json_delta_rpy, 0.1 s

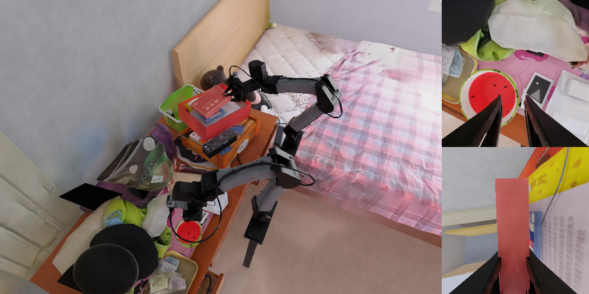R 339 -131 267, 66 73 -17, -16 -8 -98, 23. L 262 384 114, 33 23 -91, 43 -90 -7, 32. Camera -33 707 1128, 25 -54 -80, -91 -42 0

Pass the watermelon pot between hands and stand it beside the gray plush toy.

{"right": {"grip": 0.45}, "left": {"position": {"x": -1.5, "y": -1.9, "z": -9.6}, "rotation": {"roll": 0.2, "pitch": 0.0, "yaw": -0.4}, "grip": 0.33}}
